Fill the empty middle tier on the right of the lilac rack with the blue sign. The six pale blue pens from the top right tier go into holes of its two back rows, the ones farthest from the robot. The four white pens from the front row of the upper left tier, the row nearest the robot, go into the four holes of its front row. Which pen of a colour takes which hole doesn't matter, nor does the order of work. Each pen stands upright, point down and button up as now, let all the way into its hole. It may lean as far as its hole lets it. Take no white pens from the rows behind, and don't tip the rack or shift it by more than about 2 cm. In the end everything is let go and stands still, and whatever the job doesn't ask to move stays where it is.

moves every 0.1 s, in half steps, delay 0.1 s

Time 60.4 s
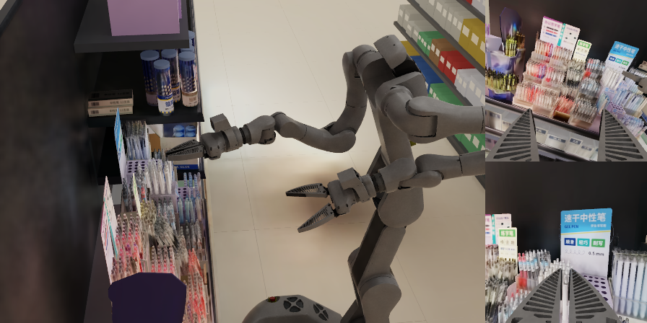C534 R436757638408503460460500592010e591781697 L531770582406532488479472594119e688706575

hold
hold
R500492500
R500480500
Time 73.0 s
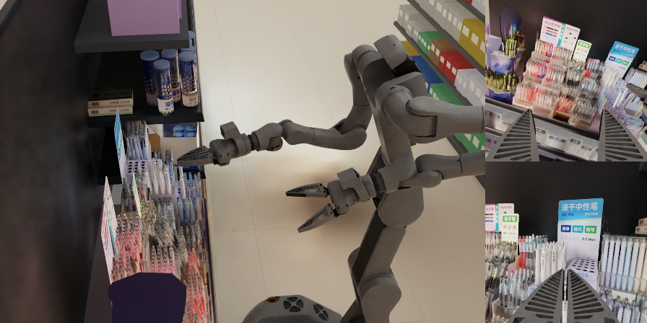C534 R443769646409502460460496591005e602783706 L531770582406532488479472594119e688706575

R500524502
R500528502498500502500
R500526502
R500522500
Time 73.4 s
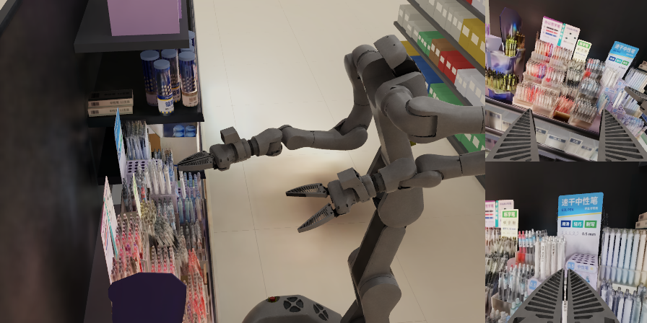C534 R443774647409501460460497591005e604783706 L531770582406532488479472594119e688706575

R500518500
R500514500498500500514
R500508500498500500509
R502502500500500500505
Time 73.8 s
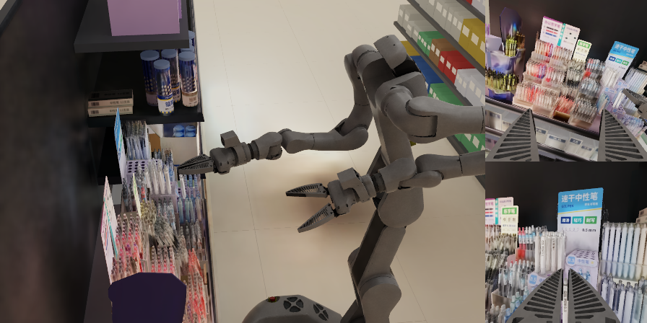C534 R443777647409501460460497591012e604783706 L531770582406532488479472594119e688706575

R502498500
R504488500
R508480501
R501468476502500498500
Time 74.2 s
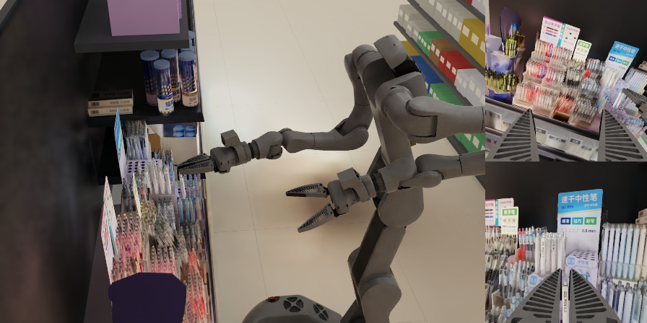C534 R444775647409501460460497591014e604783706 L531770582406532488479472594119e688706575

R491460451504500496500
R485448436
R482444438498500500500
R484450444
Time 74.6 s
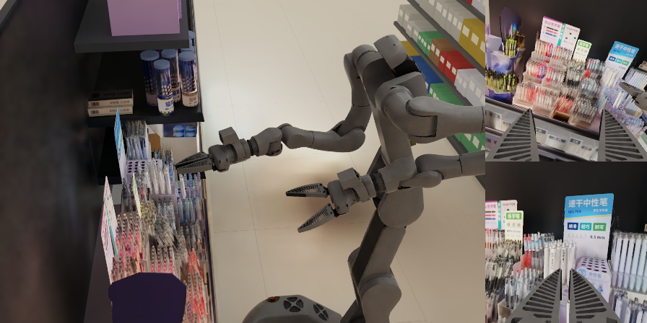C534 R442769638409504460460497591014e600782701 L531770582406532488479472594119e688706575

R487458450
R493476471
R497488490
R498498496
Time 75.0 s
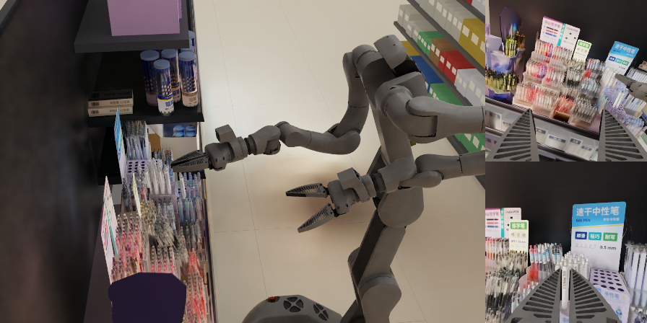C534 R441762630409503460460498591014e595781696 L531770582406532488479472594119e688706575

hold
hold
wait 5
R496478498
R490456495
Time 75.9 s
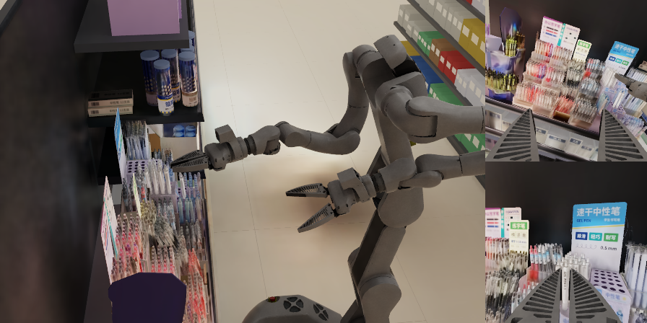C534 R440762630409503460460498591014e595781695 L531770582406532488479472594119e688706575

R483460492
R477480490
R477496490
R481498492
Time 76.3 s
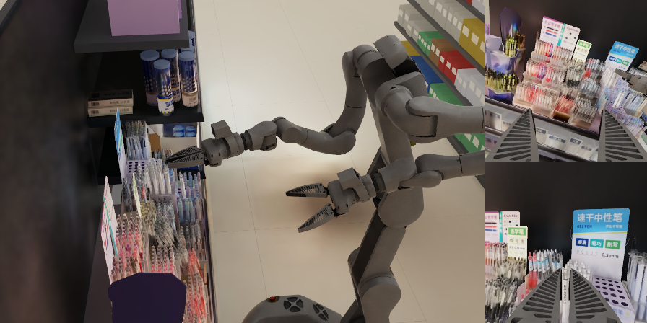C534 R437757628409504460460497591014e590780693 L531770582406532488479472594119e688706575

R484496496
R488496499
R492498501500502500492
R496498502500500500492
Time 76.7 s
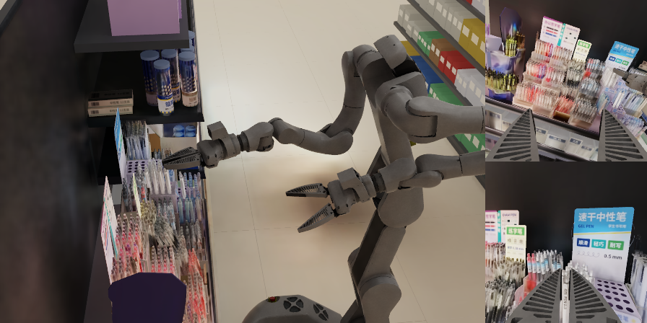C534 R434757627409504460460497591011e588779692 L531770582406532488479472594119e688706575

Re493502511
Re493504511
R500486500
R500474500
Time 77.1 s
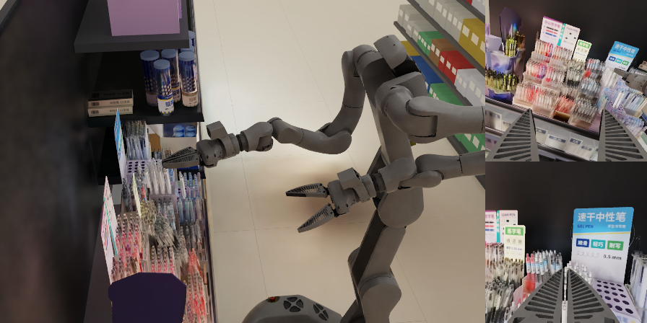C534 R434757627409504460460497591005e587779693 L531770582406532488479472594119e688706575

R498452498
R498440498
R508436497
R518440498
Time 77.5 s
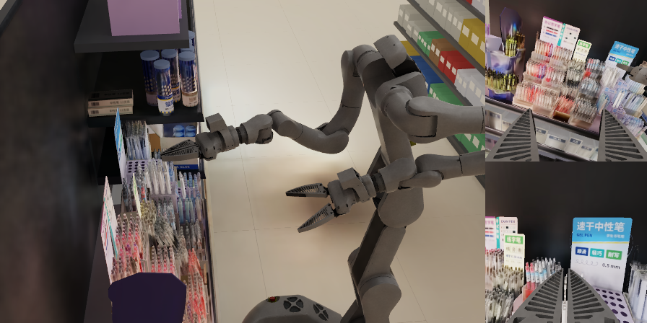C534 R434749627408504460460497592005e584778691 L531770582406532488479472594119e688706575

R531450511
R540460524e508508521
R529480527e507512527
R515496528
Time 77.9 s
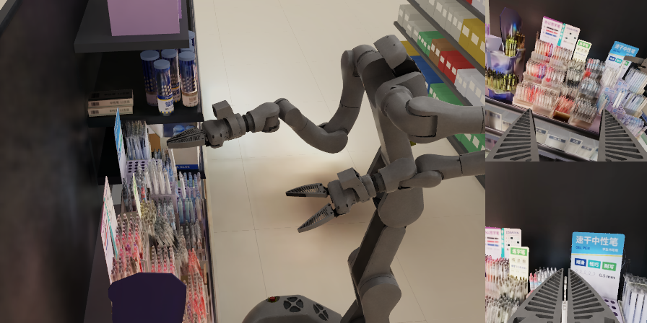C534 R440739630409503460460497591005e583778692 L531770582406532488479472594119e688706575

R509500531
R509500529
R509500529
R511500529
